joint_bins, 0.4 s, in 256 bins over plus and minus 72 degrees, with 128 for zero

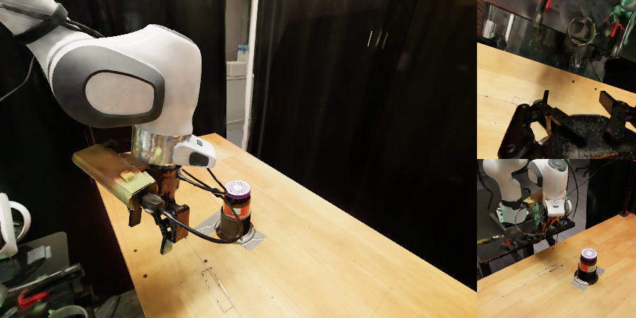R joints 21 -7 -16 -153 -1 135 -16, 352 33 131, -22 0 -97, -36 93 8, 89. Camera 307 -314 472, 50 73 -47, 84 -54 5

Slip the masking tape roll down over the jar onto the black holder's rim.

127 127 127 119 129 132 140 255
